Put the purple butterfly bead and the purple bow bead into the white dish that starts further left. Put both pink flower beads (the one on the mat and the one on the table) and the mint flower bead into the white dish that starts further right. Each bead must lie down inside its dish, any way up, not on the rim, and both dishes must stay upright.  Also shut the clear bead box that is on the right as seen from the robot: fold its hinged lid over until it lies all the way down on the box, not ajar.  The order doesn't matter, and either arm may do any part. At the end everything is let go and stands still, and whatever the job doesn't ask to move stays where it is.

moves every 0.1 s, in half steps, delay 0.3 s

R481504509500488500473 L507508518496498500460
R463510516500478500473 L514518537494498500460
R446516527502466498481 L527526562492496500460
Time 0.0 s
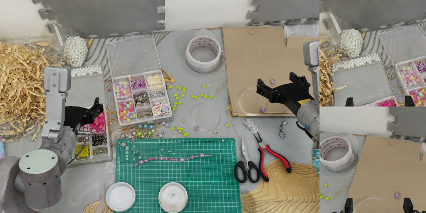C566 R571679352480557580597501523070e610670231 L459684340504558581600501494070e443674216

R432518532502456498495 L530532576488496499475
R415524545500452498500e555456597 L541534590486496497487e530498608
R401526557502452498500e528460616 L539536596488494499495e528490610
R394524562504452496500 L541538598488496499500
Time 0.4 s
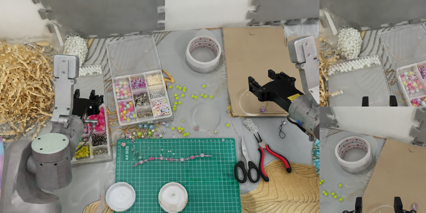C566 R562681355465557575591502541044e616667238 L461688348502563578600501497024e447676226

R390522562504452496500 L542540601486496499500
R388520564504454498500 L527534590486496499500
R386520564502454500500 L516526577488496499500
R407514553502452500500 L501520558490496499500
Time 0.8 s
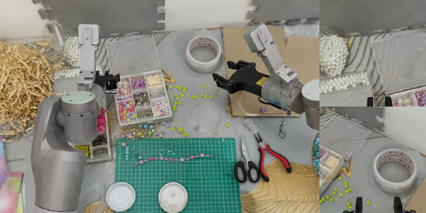C566 R540688363441557558571502570044e620659258 L468697366499570571600500501016e454674246

R427506544504452498500 L500514544492496500500e489464553
R454502537504464498500 L497506524e480476531
R464500530502472498500 L491500510
R481498517500486500500
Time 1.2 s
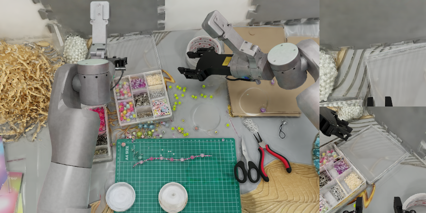C566 R520694372424556534542501591044e609652280 L471703380498576565600499504016e459668261

R491494510
R498496502
hold
hold
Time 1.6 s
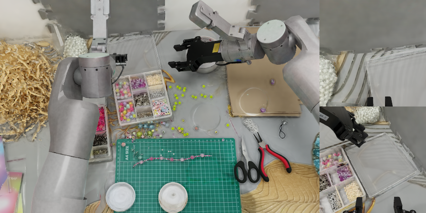C566 R514694376420556522527500596044e599645290 L471703382497577564600500505016e457666264

R492500508492510506500 L495510512498496500500
R483504513483518513500 L489520521496494500500
R473508519473530523500 L488528527494490500500
R469512522464540526500 L486532531492486500500
R461514524462542530500 L493532526492484498500e514470537
R459514524462540530500 L495524518492484498500e510472533
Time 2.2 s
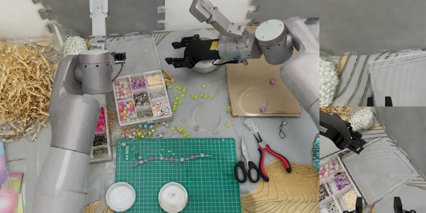C566 R512694379419553526536510593044e596647290 L469706384495578563600500508016e458664267

R465514518467532524500 L495518510494488502500
R471508512475526519500 L502514508496492500500
R484504507487514511500 L504510504498496500484
R492504498496504504500 L500506502498498500484
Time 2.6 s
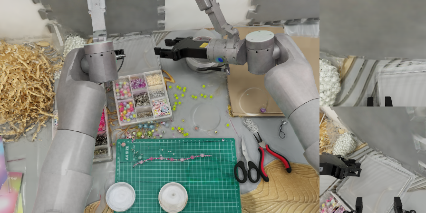C566 R505696384418545537555541573044e588651288 L467712388489581558598500519016e460659273

L500504500500500500492
L500500500e486496503
L500494500510500503500e477510487
L498486502518500505500
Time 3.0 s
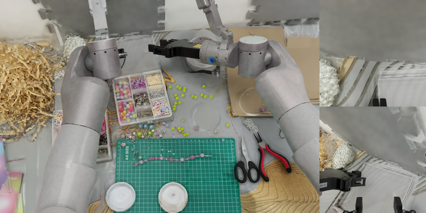C566 R502696386419542540558550564044e584652287 L467714389487582556598500522002e462658275

Re510494505 L502476498534500508499
Re510494507 L502466494547502511499
R504502502 L505468484551502513499
R500496502 L505470478551502513499
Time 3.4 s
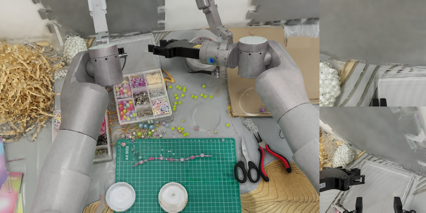C566 R502696385419542540558551564044e584652287 L467710391484572567597500523002e458661269

L509470476551502511499
L509474474549502511499
L509482474543502510499
L509486474537502510499
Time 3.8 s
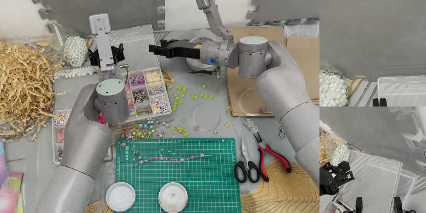C566 R503696385419542540558550564044e585652287 L467701389479539590597500523002e453669257

L507498484520502505499
L502508492
hold
hold
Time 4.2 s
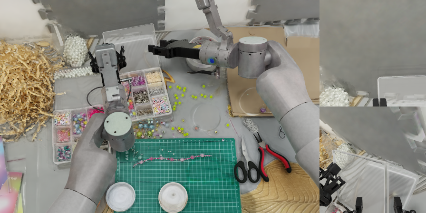C566 R503696385419543540558550564044e585652287 L468696385478514597598500522002e452672250

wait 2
R490510507
R477520513502498500500
R469526510
R469522510
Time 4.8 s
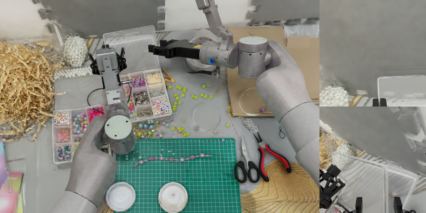C566 R503697386419542541558550564044e585651287 L468697385479513597598500522002e452673249

R476516507
R482510505
R486502499 L502500500498500500514
R486496493496502502500 L502500500498500500513
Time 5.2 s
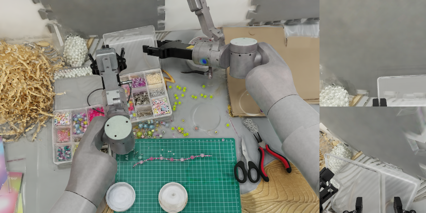C566 R498701388419542541558549565044e577647291 L468697385479513597598500522002e452673249

R490496491498500502500 L500496498500500500510
R499502490502498500500 L500496494
R502500492504494496500 L501492478
R503500490506492496500 L504488464
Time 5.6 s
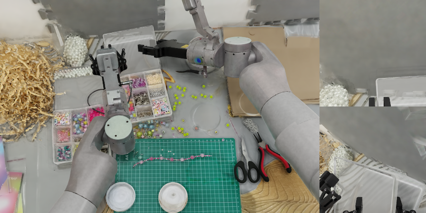C566 R495701388419542541558550564044e575645292 L468697385479514597598500521013e452673248

R505496488508486496493 L477480453486500497500
R505494488510482495493 L447474445472500494500
R511494485519472489489 L419454443480500495500
R511490479525464485493 L413450441490502497500
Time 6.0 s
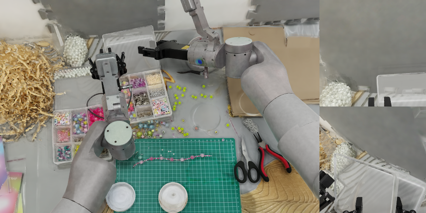C566 R495700386417542537555546570042e576645292 L468696378479519596598500521013e447673243

R518490473535458478490 L407454437488506499500
R518490469543454476493 L404454435486508499500
R520490465555446477491 L400448434486508501500
R522492463563440476494e539478514 L400450432484508501500
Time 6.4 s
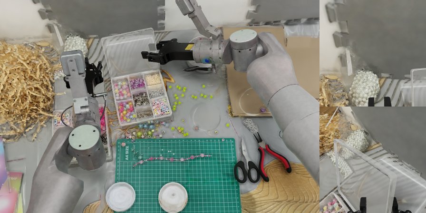C566 R497699382414544526542531585032e577642295 L453690368481531593598499520013e435670233

R522488463571436476500e539476514 L413456441484508499500e441444443
R522486463577432476500 L427462450484508501500e454448455
R517486455567442486505 L446474463486506499500
R511490449555452491505 L458478472490504501500
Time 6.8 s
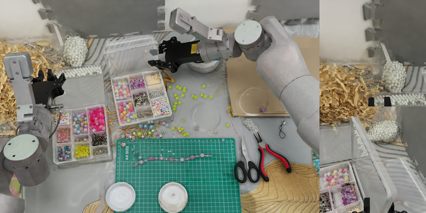C566 R501697374415551510499479598022e584638297 L433680354489543590599499513013e419658220

R513508441527472491513 L479488485494502502500
R515522441506488492510 L492494496
R515532451500496496514
R516538459498498498509
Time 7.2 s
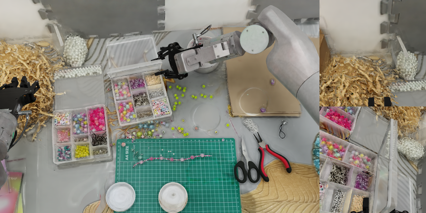C566 R503694365417556502466446577029e594637297 L424676348491550586600500510013e413652215

R514536469498500500509
R513532477498500500505
R517522489
R520512497
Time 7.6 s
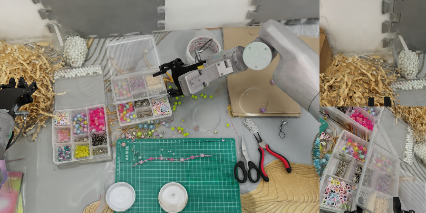C566 R505699358418557501464447576042e601639294 L424676348491550586600500510013e413651215

R532508504
R542506506
R552498507492508492500
R552484507485516485500
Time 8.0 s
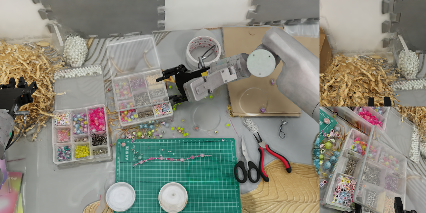C566 R508701356417556500464446576045e603640292 L424676348491550586600500510013e413651215

R548470473477522479500
R541460442473528474500
R539458410471528472500
R538458396470528472500
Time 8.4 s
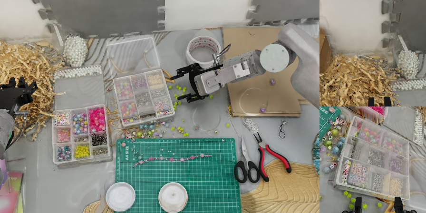C566 R517700356422563502467456584045e610638291 L424676348492550586600500510013e413651215

R529466409470526472500
R522472433471526472500
R512476457477522479500
R508480466483516483500e494498506
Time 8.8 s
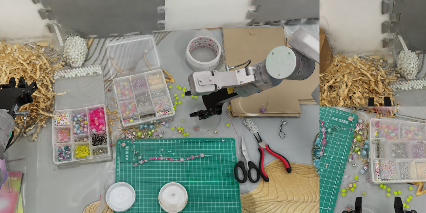C566 R525693340437578502481482596045e624633286 L424676348492550586600500510013e413651215

R505490484490508491500e494504502
R496494492
R498502496
hold
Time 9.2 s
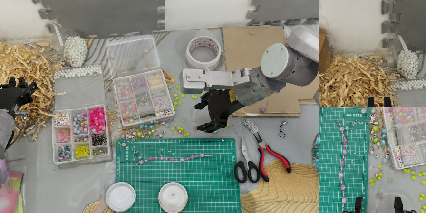C566 R528689332450586498494499600045e625630286 L424676348492550586600500510013e413651215

hold
R500520500503492488475
R500540502505486478475
R498558508508476466483
R497570512510468459500
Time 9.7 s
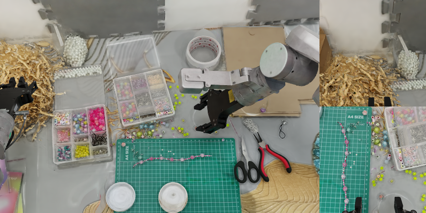C566 R528690331451587497493499600042e623630287 L424676348492550586600500510013e413651215

R495564512513464455500
R493554510513466455500
R493538510510472463500e413456543
R493528510508478470500e426458534
